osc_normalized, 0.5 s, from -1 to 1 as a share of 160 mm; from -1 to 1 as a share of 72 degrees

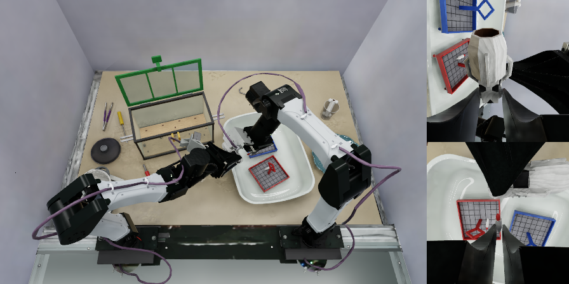R 245 -108 174, -23 40 -89, 88 47 -2, 7. L 222 -53 163, 64 -67 -37, 20 -32 93, 28. Camera -150 22 976, 47 0 -88, -1 -100 0

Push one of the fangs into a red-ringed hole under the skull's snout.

[-0.002, 0.003, -0.001, 0.000, 0.000, 0.000, 1.00, 0.009, 0.006, 0.004, 0.000, 0.000, 0.003, 1.00]
